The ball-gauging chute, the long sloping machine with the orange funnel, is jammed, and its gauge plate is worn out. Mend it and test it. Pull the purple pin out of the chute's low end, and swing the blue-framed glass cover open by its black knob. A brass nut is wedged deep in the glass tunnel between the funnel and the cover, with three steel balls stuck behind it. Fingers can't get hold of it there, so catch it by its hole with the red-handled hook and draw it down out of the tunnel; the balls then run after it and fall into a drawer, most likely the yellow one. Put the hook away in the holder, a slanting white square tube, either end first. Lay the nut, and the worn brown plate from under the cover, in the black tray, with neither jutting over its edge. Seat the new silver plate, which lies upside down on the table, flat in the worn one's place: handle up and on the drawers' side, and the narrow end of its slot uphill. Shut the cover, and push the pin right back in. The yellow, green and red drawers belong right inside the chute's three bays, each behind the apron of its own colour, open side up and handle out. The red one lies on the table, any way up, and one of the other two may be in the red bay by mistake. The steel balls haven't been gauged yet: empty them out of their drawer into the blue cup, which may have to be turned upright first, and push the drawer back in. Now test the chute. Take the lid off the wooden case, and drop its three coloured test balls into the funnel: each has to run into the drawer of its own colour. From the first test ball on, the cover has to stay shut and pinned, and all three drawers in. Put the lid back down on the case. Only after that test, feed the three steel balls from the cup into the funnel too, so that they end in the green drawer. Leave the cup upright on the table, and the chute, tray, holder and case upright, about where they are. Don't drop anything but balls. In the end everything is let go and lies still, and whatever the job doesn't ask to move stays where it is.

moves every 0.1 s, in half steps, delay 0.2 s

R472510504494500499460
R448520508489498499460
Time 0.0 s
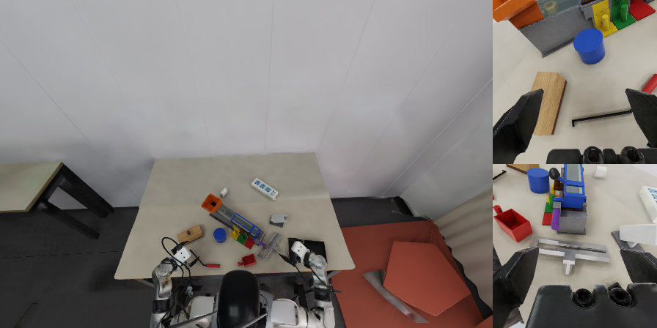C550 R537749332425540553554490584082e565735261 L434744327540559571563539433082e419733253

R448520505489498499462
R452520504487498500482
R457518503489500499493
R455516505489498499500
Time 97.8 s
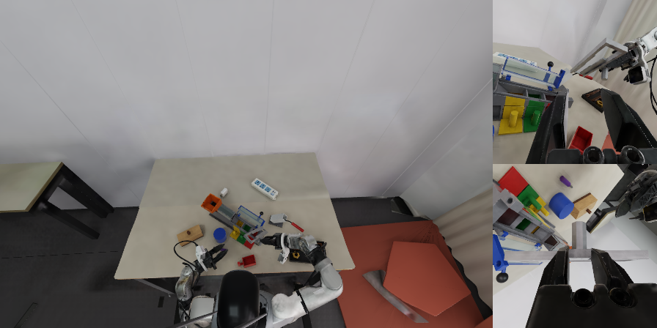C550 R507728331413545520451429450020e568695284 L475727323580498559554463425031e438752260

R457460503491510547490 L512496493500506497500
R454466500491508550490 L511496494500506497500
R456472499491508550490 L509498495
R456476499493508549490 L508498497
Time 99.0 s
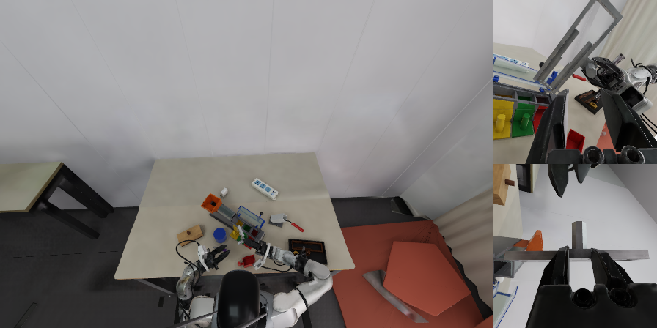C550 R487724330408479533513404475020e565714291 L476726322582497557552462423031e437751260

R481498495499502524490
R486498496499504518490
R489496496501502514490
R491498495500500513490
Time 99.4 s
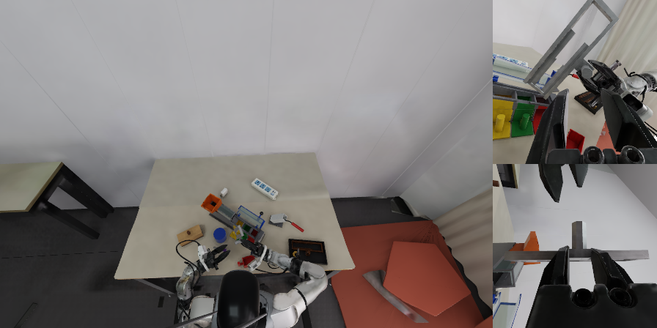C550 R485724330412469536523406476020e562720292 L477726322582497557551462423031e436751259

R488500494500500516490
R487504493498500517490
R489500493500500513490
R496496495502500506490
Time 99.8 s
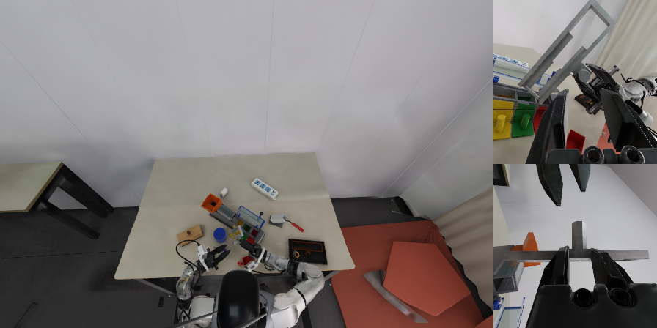C550 R483725330415463538530407477020e561724293 L476726322582497557552462423031e436751259

R499492496 Le494496492
R498492494 Le494496492
R498492494
R498492494
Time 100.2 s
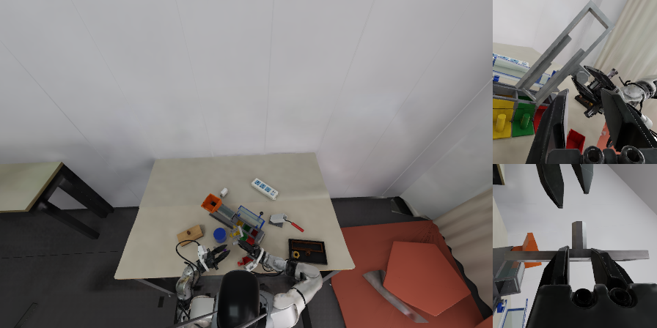C550 R483726330416462539531408477020e560725293 L476727322582498557552462423031e436750259

R498492494
R498494497
hold
hold
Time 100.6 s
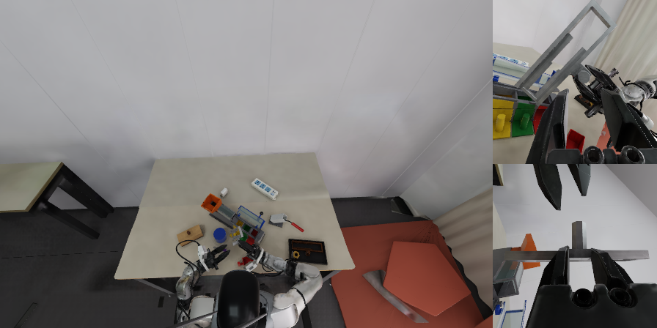C550 R483725330416461538532408477020e560725293 L476726322582497557552462423031e435750259

hold
L513500507499500498500
L525500513
L531498517498500497500
L521502511
L519502508
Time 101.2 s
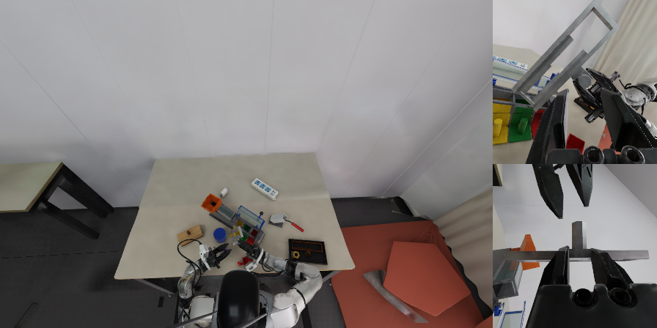C550 R483725330416461538532408477020e560725293 L479726324582496557551461424031e436751261

L516502508
L517500509
L517502509
L513502507
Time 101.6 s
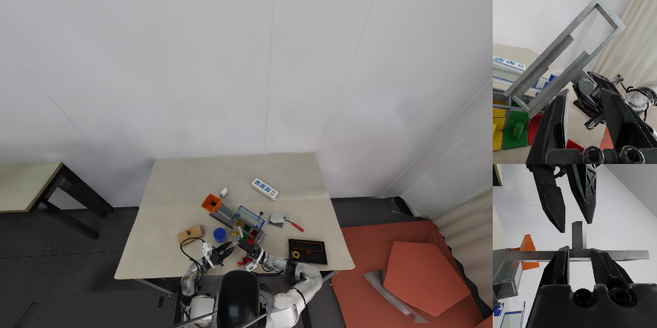C550 R483725330416461538532408477020e560725293 L482726326582496557551460424031e438752263

L512502506
L512502506
L509502505e495498504
L505502503e493496501
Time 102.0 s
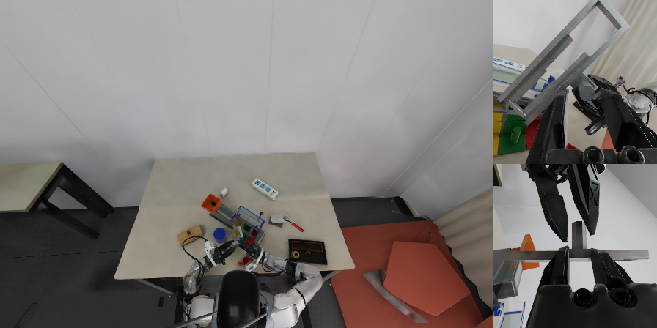C550 R483725330416461538532408477020e560725293 L484725327582496557551460424031e438752265

hold
hold
L502498499499500498469
L502500499499500498469
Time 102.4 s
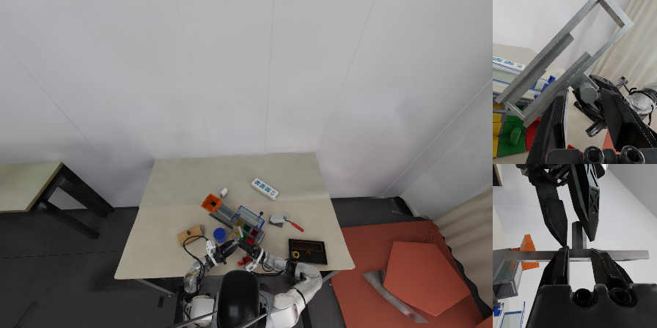C550 R483725330416461538532408476020e560725293 L485726328582497557551460424031e438752265

L502500499499502498482
L502500499500502500487
L502500499500502500487
L502500499500502500487
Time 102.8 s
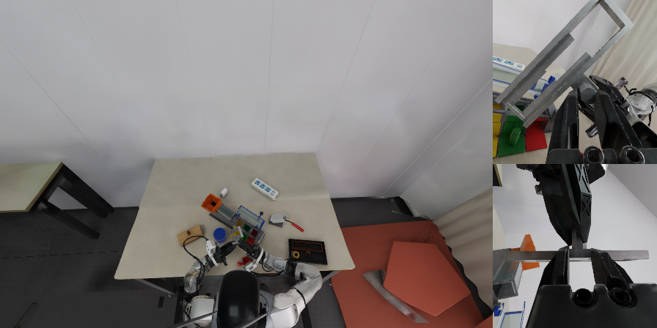C550 R483725330416461538532408477020e559725293 L485726328582497557551460424014e438752265

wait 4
R499500498498500501514
R499500498500500500514
R499500498500500500512
R500504500 L497496502
R500504500 L497496502
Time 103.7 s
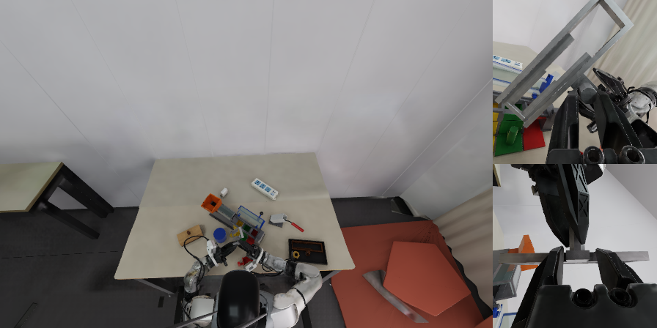C550 R483724330416460537533409476033e559725293 L485726327583497556550459424014e438752265

R500504500 L497496502
L497496502
hold
hold
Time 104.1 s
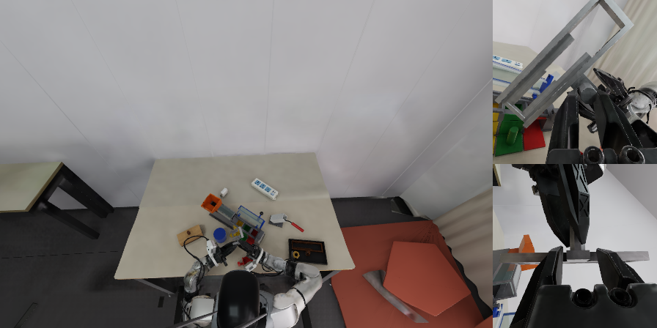C550 R483725330416460538533409476033e559725293 L485726327583497556550459424014e438752265

hold
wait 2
R518510491
R533520484
R547522479495500504500
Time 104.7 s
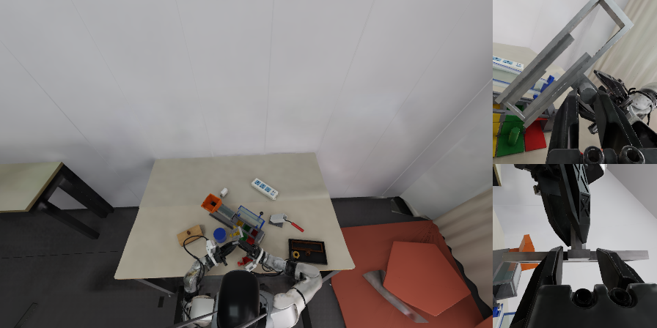C550 R483725330416461538532408476033e560725292 L485726327582497556551460424014e438752266

R547520479491500507500
R547516489479504512500 L505498506497504512490
R546512497468508515500 L507496512497508525490
R546510507461510518500 L510498515493512536490
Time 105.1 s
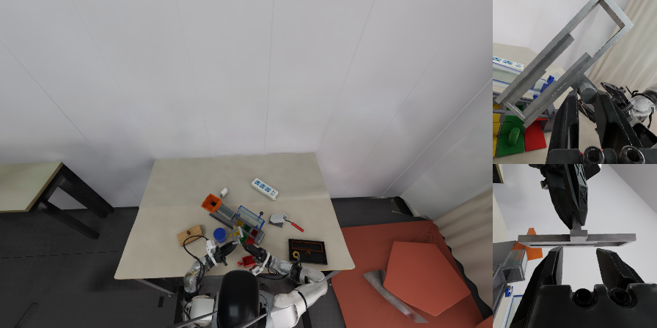C550 R492729327418461541533408480033e564724288 L485725328583498556551461424014e436751269

R547508509458512521500 L508506519490514539490
R546508510459512522500 L507512522488516540490
R549508510459514522500 L507518522488518540490
R547508511459514522500 L509526524487520538490
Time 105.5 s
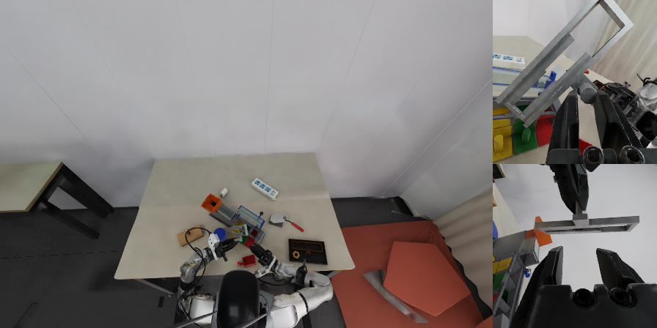C550 R500731328424465555541409499033e567721283 L487723331586518549552474419014e431744281

R549508510456514522500 L507528525487520538490
R549508510456514522500 L507534528490520539490e483432549
R549510510456514522500 L505536529490520539490e487430545
R547512511456514522500 L505538532494522538490
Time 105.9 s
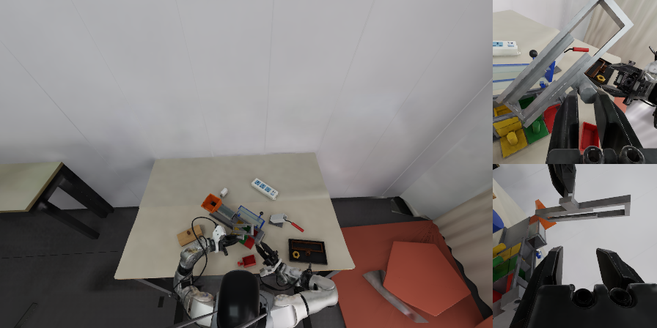C550 R509732331433472569552416516033e570717280 L490727334585540535544481412014e428733293

R547514509456514522500 L506538533496522537490
R549514507456514522500 L502542534498518540490
R549516507455514520500 L502542534498518540490
R550516509455514520500 L500542536499516541490
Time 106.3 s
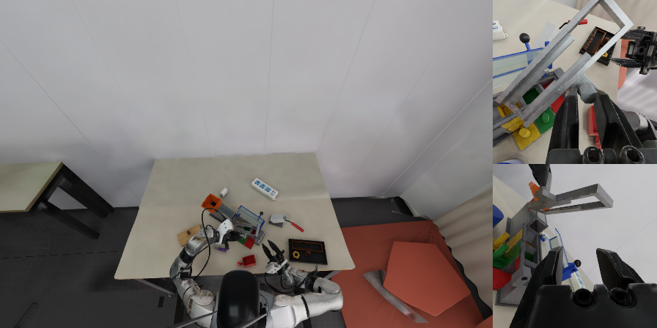C550 R517734333441483579562428530033e571712276 L492732337578559520533488406014e428722301

R549518507454514523500 L498542537501512543490
R550516509454516523500 L500540536502510544490
R553518509456516522500 L498536537505506545490
R555518508456516519500 L496532537503504546490
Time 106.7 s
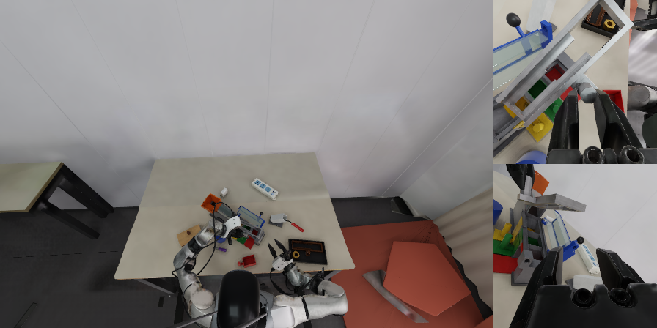C550 R525736335448498585572445542033e572706273 L494739341564576511523495403014e434714307

R552514508458516521500 L494530535503500546490
R556514510456518519500 L494526535504496548490
R553514509456518522500 L492522535504492548490
R553516509456516522500 L490516536501490547490
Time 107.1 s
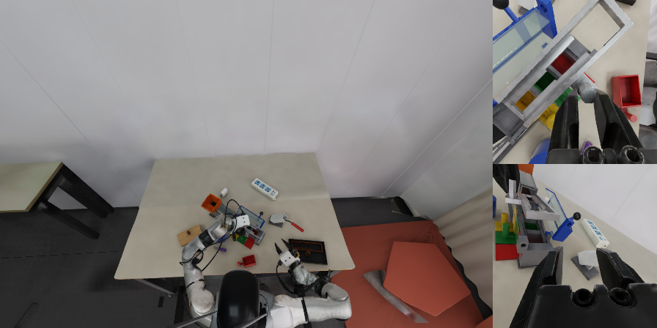C550 R534739337454515588580464548033e572701270 L495745344542590508517501402014e444708312

R552518508459516519500 L489512534502488544490
R541514506471512512500 L485506530503488530490
R538512506476512509500 L484500525504488522490
R533508507481510508500 L487494523504490515490
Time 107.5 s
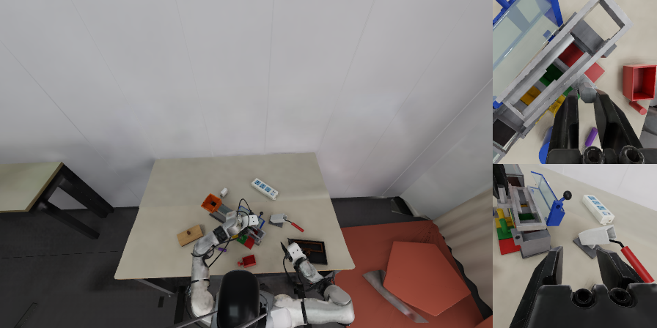C550 R541742338458530586587485548033e571696267 L496749347518598508517504402014e455703315

R533506507481512508500 L493490521505492513490
R531504507482510506500 L490490520506492511490
R527502505488508504500 L492490519506492508490
R527502505488508504500 L494488518507494505490
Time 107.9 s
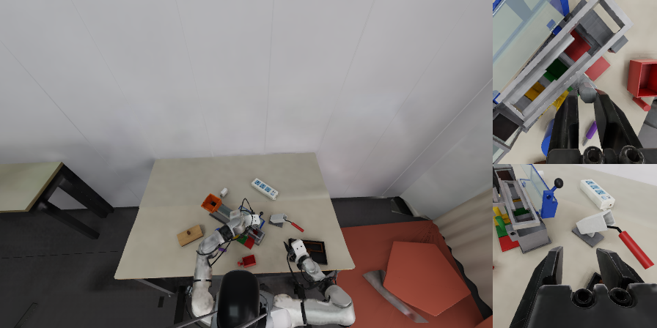C550 R544744338459538583589495546033e571695267 L495751348511599507519505402014e460702315

R528504506488508504500 L494486518508494504490
R531502507485510504500 L494486515508496501490
R525502506491508502500 L496486514508496501490
R518500504496506501500 L496488511506496501490
